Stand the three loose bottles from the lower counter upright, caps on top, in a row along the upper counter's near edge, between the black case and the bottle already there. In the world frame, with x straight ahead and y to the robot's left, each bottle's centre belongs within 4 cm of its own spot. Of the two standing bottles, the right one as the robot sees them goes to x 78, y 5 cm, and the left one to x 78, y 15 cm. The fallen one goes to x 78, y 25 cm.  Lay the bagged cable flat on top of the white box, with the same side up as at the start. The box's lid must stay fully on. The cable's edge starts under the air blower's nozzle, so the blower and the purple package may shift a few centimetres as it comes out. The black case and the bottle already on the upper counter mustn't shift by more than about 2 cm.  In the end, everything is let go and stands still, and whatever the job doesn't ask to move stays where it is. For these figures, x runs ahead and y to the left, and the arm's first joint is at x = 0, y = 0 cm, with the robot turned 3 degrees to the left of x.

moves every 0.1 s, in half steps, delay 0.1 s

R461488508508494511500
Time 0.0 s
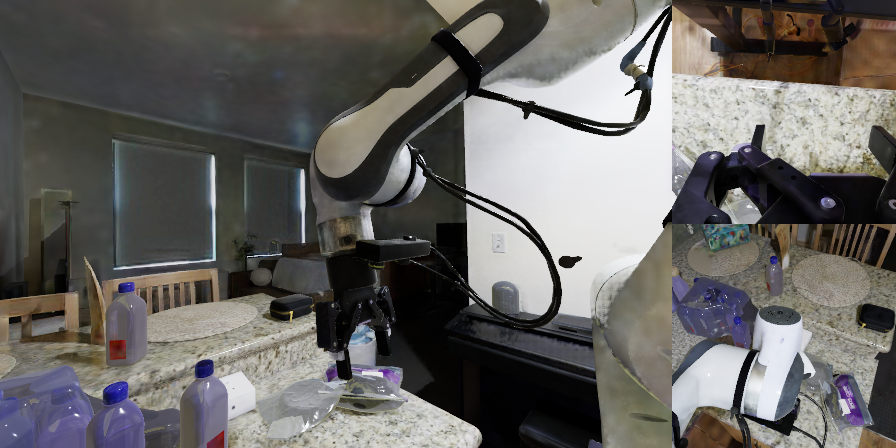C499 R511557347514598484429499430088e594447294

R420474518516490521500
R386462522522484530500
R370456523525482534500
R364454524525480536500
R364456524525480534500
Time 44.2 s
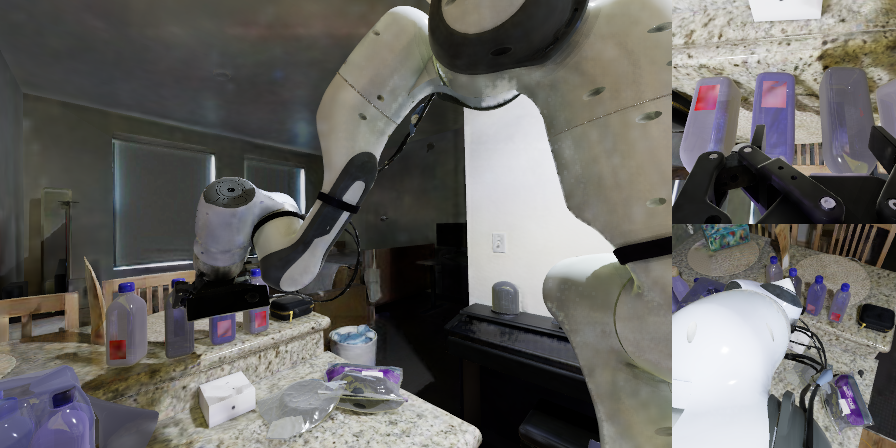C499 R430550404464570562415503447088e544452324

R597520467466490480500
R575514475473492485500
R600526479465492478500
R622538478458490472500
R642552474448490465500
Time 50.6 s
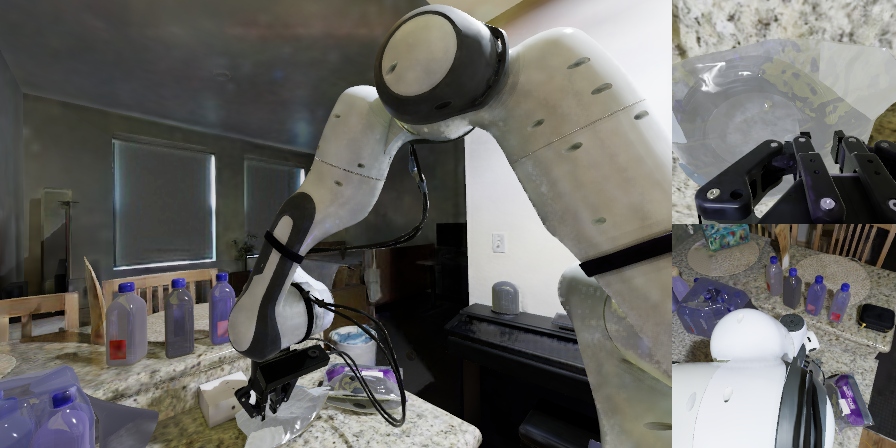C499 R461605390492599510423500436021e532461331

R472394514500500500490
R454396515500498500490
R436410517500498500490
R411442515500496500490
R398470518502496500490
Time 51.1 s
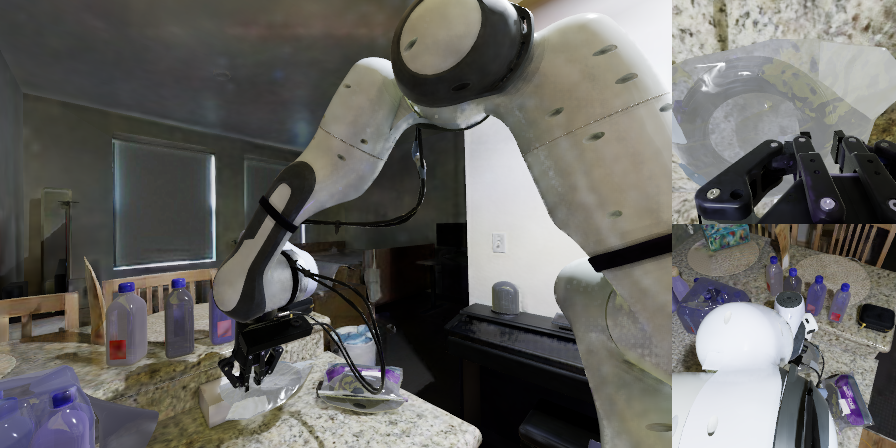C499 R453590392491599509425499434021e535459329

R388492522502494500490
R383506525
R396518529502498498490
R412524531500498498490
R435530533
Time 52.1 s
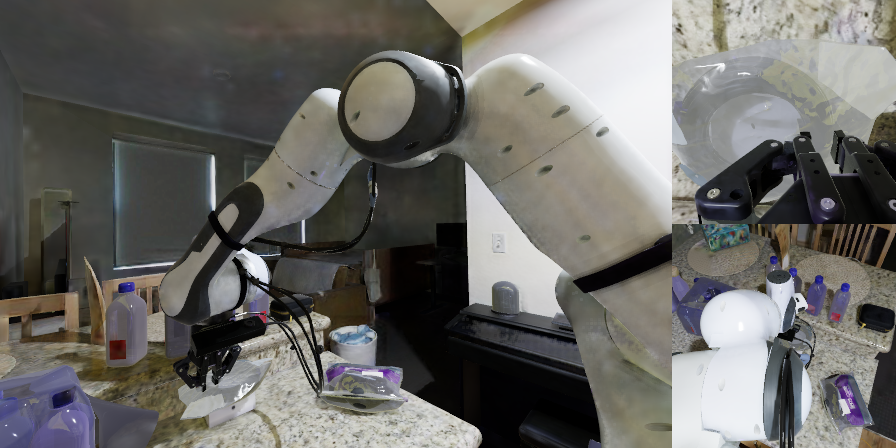C499 R430594396492599511428502430021e521471332

R483500507
R485496507
R487496507
R489498506
R491500506
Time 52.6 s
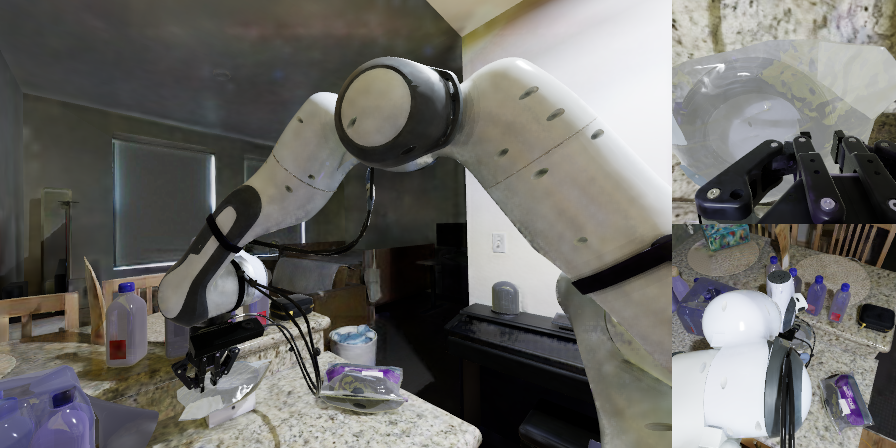C499 R429594397492599511428501430021e520472333

R495500505
R496502503
hold
hold
hold
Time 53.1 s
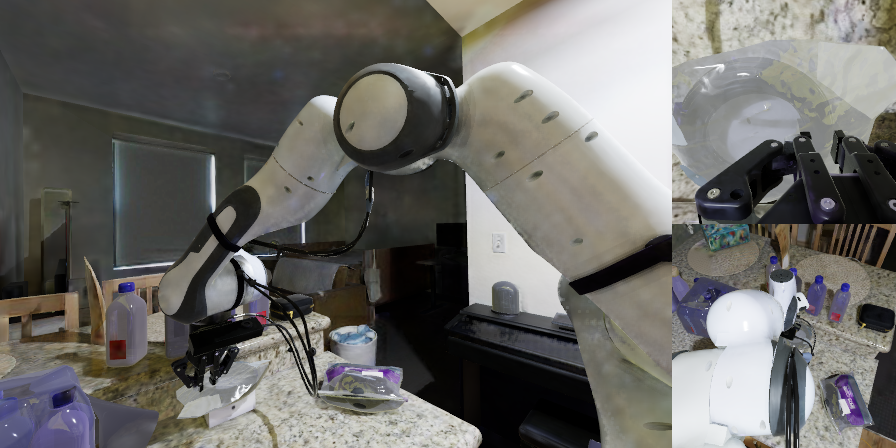C499 R428594397491599509427500431021e520473334

hold
hold
R500498500500500500530
R500498500500500500530
R500498500500500500530
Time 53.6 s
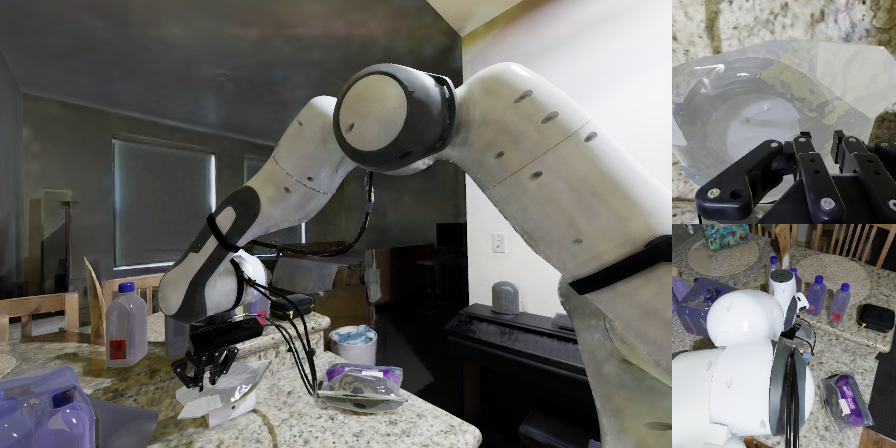C499 R428594397491599509428500431025e520473334

R502500500500500500522
R506504497500502498513
R507506497
R507504497
R506504499
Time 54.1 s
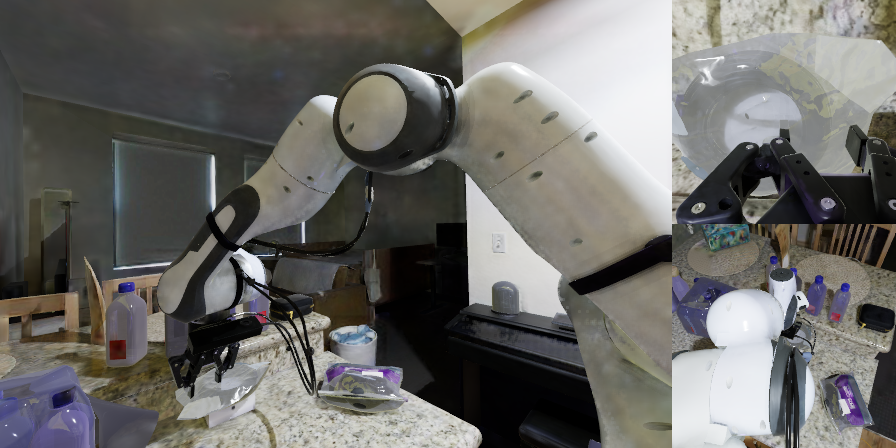C499 R427594398491599509428500431051e520473334

R504502499
R504502499
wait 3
R505468495
R507434493
R515404485500500500537
R524382477502498500537
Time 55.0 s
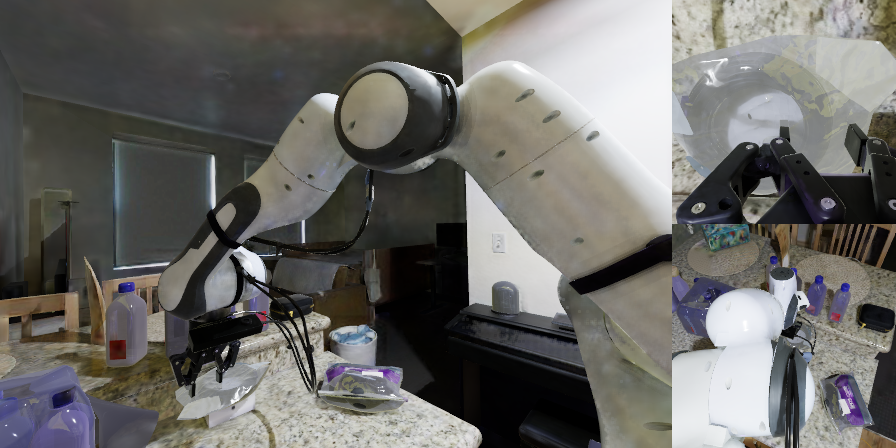C499 R427590398491599509427499432053e523470333

R554374461502498500535
R579376446502498500525
R603380433502500500517
R614382427502500500508
R592414441
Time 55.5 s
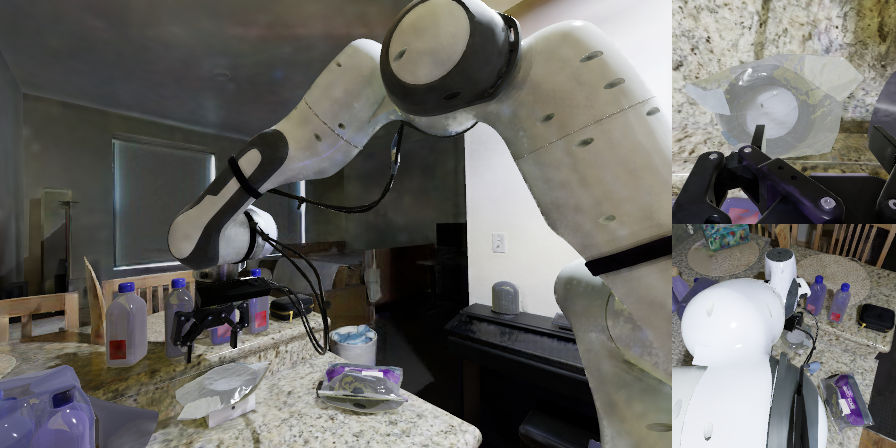C499 R435570392491599509427499432088e533460328

R563448457
R538478476
R522496490
R511500496
R506496499
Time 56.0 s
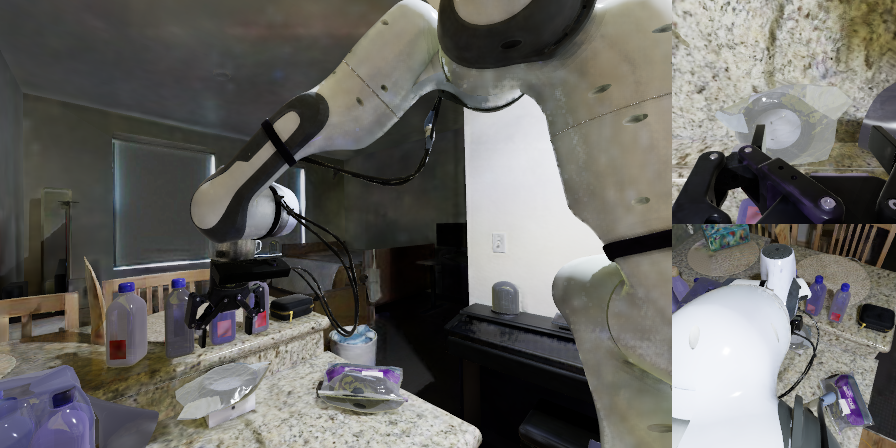C499 R444562386491599508427499432087e546452325

R502492500
R500492500
R500492500
R498496502
hold
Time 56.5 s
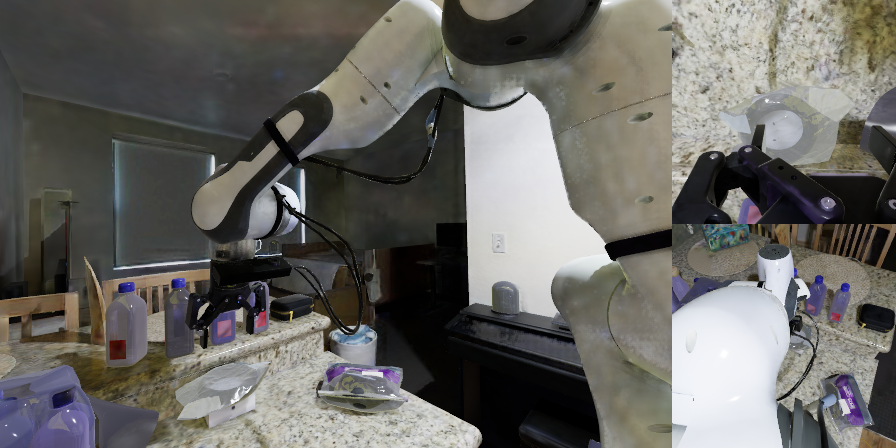C499 R445561386491599509427500431087e546451324

hold
hold
hold
hold
hold
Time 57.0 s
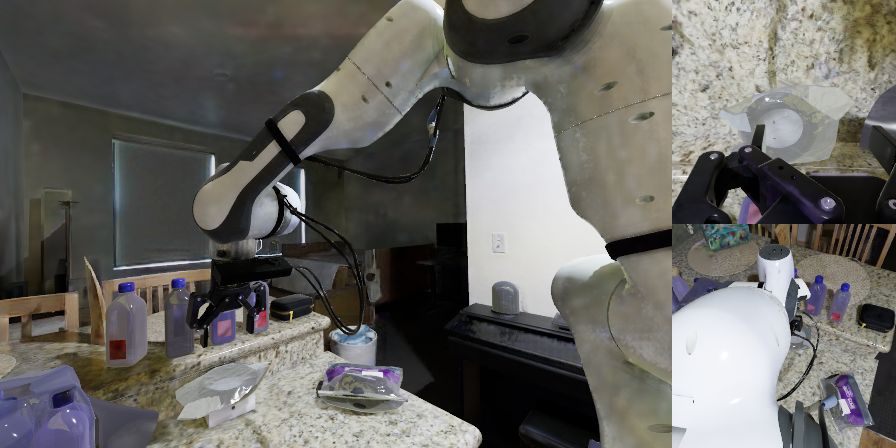C499 R445561386491599510427500431087e547451324

hold
hold
hold
hold
hold
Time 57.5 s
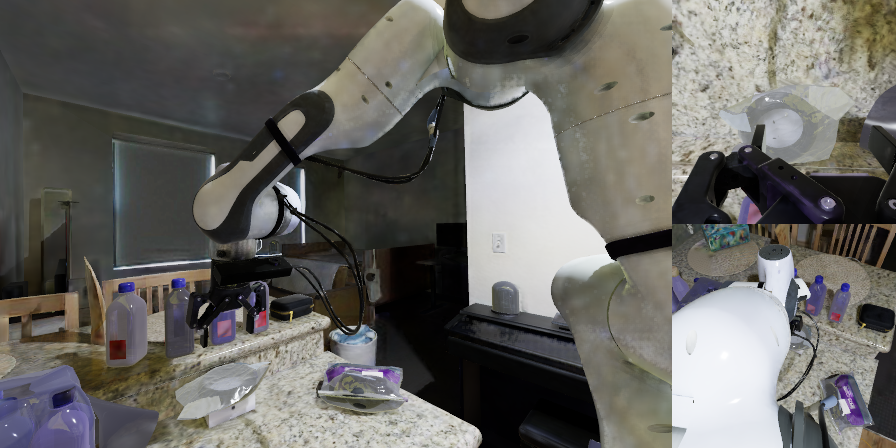C499 R445561386491599510427500431087e547451324

hold
hold
hold
hold
hold
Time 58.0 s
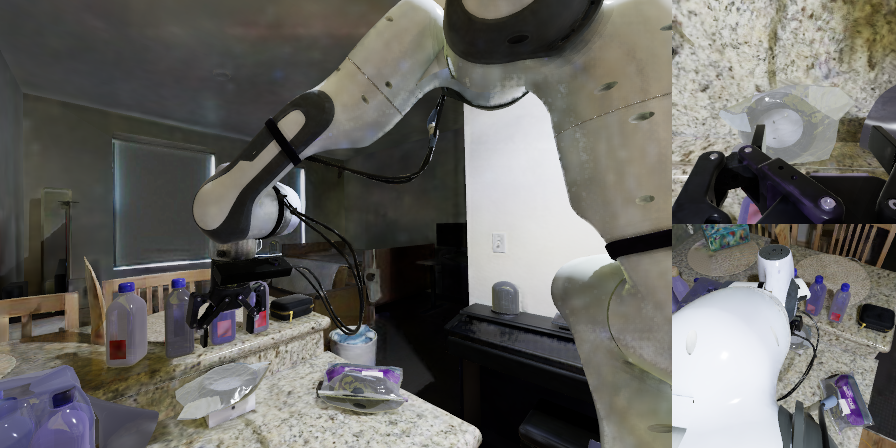C499 R445561386491599510427500431087e547451324

done
